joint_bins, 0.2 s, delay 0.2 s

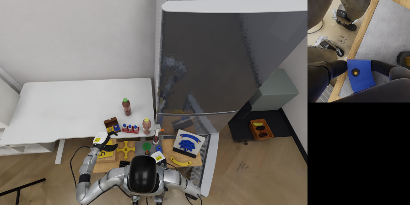R joints 16 -48 62 -22 -65 30 0, 152 -53 -48, -9 25 -96, 87 50 5, 38, tips -19 95 190, -19 147 197, -18 100 111, -38 101 108, -57 105 101. L joints 43 56 20 -12 5 -25 -6, 261 217 145, 28 -70 -66, 96 13 27, 54, tips 10 88 195, 11 157 199, 12 102 112, 31 108 109, 50 113 101. Camera -126 -32 1278, 53 0 -85, 4 -100 2

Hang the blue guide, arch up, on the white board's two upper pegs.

126 97 122 95 118 126 144 0 128 128 128 128 128 128 128 128 128 128 128 128 128 128 128 128 128 128 128 128 128 128 148 128 128 128 128 128 128 128 128 128 128 128 128 128 128 128
